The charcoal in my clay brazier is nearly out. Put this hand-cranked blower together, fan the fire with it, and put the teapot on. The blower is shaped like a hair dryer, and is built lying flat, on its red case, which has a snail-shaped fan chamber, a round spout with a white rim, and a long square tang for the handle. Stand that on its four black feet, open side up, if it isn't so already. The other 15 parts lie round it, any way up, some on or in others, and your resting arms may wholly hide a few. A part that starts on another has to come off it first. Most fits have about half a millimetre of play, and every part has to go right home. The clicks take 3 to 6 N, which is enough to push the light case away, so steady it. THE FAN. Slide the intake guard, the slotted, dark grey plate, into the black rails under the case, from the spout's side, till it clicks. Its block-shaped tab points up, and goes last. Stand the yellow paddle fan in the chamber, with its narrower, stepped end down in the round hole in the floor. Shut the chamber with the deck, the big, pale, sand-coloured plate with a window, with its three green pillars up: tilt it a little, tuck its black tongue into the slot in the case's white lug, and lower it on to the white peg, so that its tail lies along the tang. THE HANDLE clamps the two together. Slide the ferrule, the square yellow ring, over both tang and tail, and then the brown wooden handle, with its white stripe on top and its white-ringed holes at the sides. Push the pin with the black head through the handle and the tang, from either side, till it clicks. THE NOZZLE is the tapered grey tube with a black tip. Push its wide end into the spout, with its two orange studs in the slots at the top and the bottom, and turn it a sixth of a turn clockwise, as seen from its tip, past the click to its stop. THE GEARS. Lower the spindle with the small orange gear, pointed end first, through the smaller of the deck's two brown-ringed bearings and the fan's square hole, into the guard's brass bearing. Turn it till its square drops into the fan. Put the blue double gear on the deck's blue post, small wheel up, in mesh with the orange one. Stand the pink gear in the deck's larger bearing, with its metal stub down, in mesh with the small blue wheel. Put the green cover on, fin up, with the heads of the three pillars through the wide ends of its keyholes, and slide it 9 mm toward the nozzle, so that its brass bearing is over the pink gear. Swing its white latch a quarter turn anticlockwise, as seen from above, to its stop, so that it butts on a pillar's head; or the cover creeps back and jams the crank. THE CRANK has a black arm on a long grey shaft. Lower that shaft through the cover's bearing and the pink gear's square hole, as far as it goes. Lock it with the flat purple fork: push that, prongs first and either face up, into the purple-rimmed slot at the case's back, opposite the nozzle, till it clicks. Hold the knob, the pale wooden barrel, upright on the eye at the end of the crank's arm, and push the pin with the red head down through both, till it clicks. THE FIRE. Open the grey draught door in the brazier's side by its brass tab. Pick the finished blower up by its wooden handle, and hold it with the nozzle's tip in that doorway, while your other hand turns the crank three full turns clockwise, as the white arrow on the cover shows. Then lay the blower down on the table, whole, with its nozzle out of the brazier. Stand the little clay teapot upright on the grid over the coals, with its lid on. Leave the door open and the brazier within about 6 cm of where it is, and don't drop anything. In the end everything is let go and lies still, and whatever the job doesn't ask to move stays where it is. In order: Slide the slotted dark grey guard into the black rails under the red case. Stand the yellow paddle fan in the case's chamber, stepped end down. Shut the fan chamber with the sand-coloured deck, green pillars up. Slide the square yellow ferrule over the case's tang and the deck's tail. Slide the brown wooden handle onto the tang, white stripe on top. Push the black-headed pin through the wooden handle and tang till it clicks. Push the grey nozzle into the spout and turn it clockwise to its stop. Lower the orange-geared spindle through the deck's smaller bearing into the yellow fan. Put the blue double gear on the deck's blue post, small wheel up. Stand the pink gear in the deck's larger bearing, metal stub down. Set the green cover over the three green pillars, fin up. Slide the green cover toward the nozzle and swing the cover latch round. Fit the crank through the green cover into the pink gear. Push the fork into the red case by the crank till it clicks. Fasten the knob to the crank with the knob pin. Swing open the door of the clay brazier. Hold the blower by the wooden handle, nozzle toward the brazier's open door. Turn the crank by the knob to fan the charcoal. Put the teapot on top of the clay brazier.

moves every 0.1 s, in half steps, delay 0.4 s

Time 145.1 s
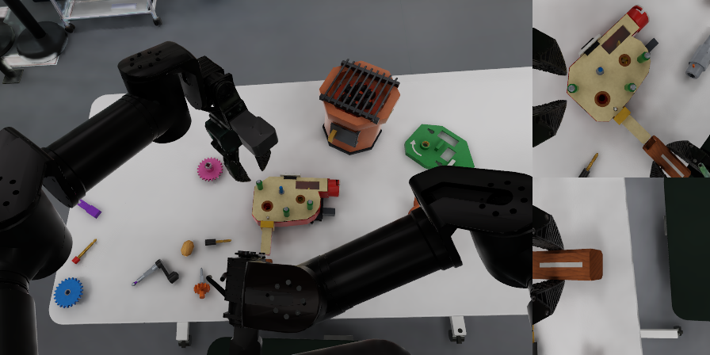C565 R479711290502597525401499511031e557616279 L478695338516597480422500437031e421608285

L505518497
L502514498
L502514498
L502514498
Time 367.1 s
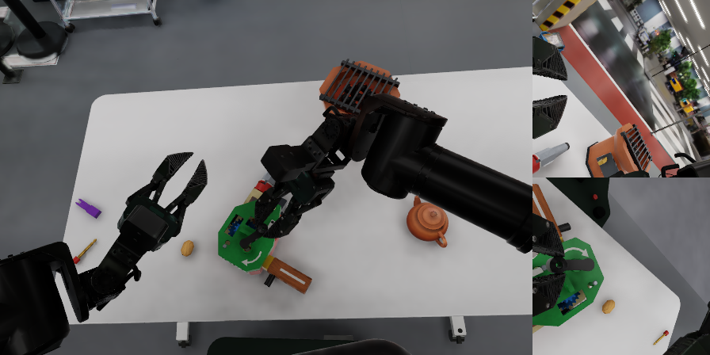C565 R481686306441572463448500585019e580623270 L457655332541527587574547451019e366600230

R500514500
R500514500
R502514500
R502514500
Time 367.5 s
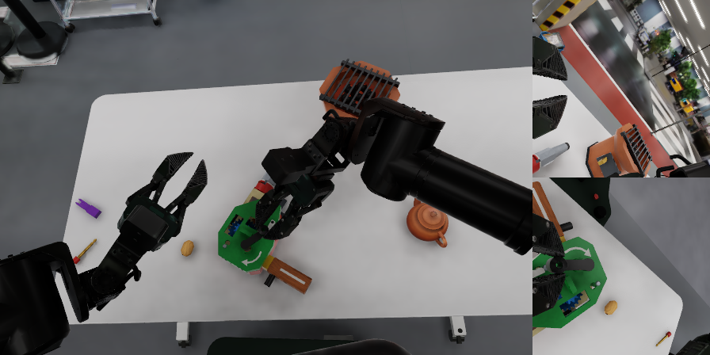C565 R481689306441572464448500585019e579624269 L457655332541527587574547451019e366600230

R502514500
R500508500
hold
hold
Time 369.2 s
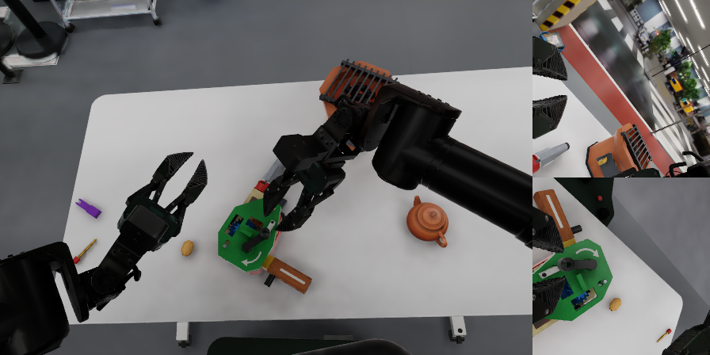C565 R486684309441572464447500585030e581622270 L457655332541527587574547451019e366600230

L439526505487514530515
L438524507488514528506
L438526507488516528500
L438528507487516530500
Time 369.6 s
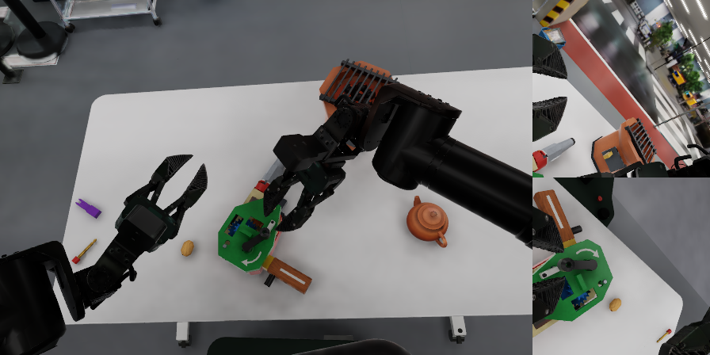C565 R486684309441572464447500585030e581622270 L454659331544534583566550444032e366599227

L436526506487514530500
L441526505488514528500
L439526505488514528500
L439528505488514528500
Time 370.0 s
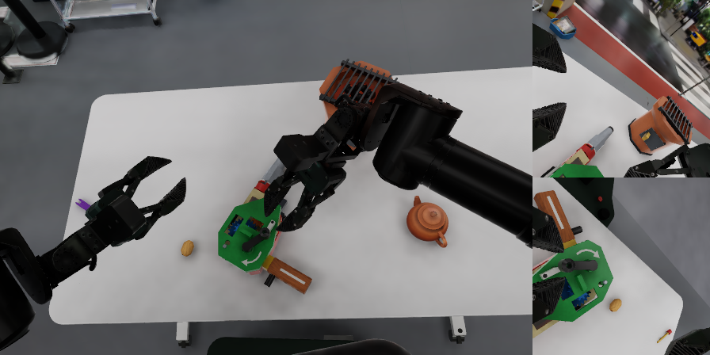C565 R486684309441572464447500585030e581622270 L443665331545552573547556431037e365597221

L439528505488514528500
L441530505488516528500
L443530505488516528500
L445528504486516528500
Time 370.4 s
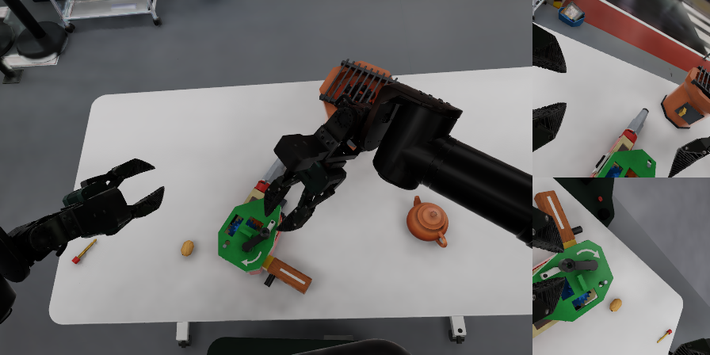C565 R486684309441572464447500585030e581622270 L431671330541567562526556421037e365596221

L445528504486516528500
L444528506488516528500
L443530503488516528500
L445530502486516528500
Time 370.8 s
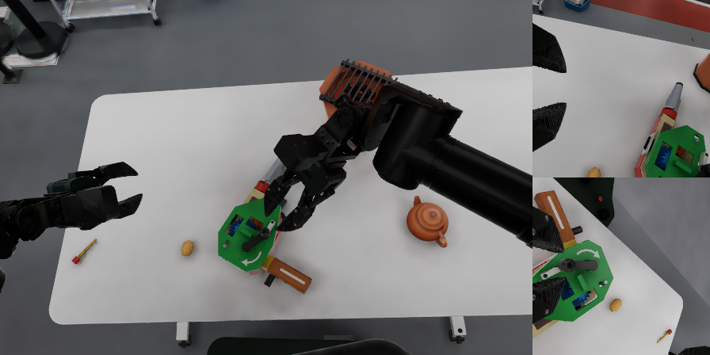C565 R486684309441572464447500585030e581622270 L420678330532581549504551414037e365596224

L445530502486516528500
L445530502486516528500
L443532499486516528500
L443532499486516528500
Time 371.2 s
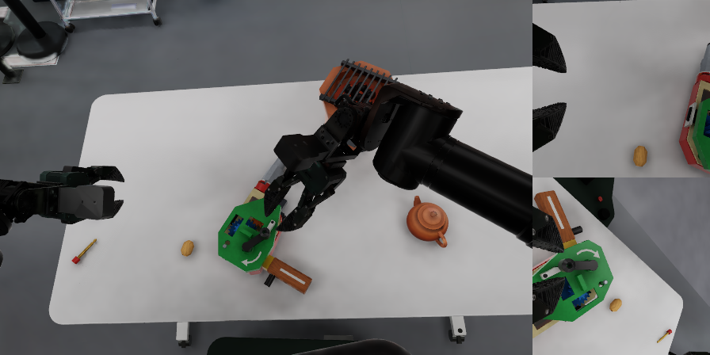C565 R486684309441572464447500585030e581622270 L409683329519591537483541410037e366597229

L445534500485516530500
L445534500485516530500
L452534499486516526500
L456532499488514523500
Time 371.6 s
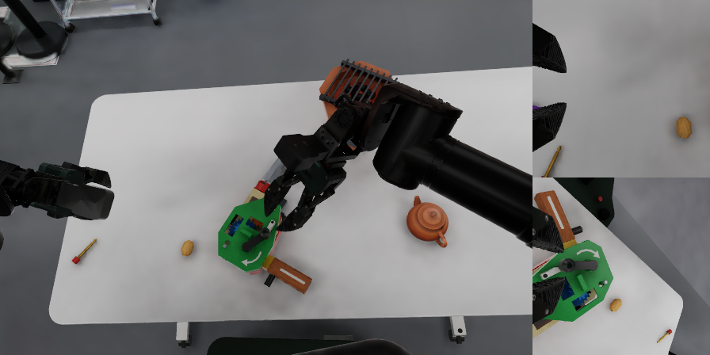C565 R486684309441572464447500585030e581622270 L397689329504596527464526410037e368598235

L466526499491510519500
L476526498492506511500
L486526500495504507500
L486524500497502506500
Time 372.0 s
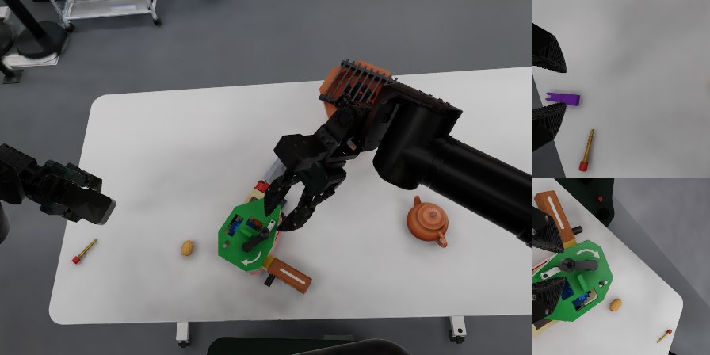C565 R486684309441572464447500585030e581622270 L388695330487597519450510414037e370599241

L492520499497502504500
L490518498497502504500
L492518499497502504500
L492520499497502504500
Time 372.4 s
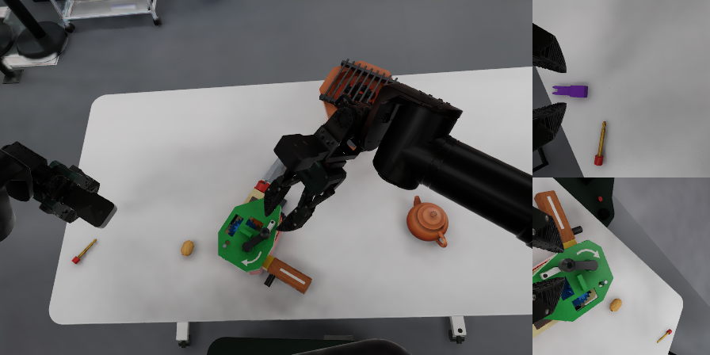C565 R486684309441572464447500585030e581622270 L384699330482597516447504415037e371600245

L492518499497502504500
L494512499
L496506499
L498504498
